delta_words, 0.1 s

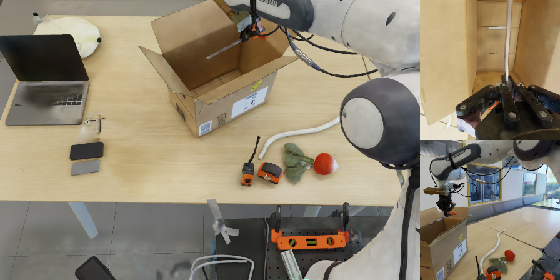R 110 640 684, -2 100 6, -55 -6 83, 9. Camera 972, 1 89 46, 100 -1 0

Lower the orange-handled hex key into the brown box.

R left 12 down 1 away 7 tipaway 1 cw 2 close 9
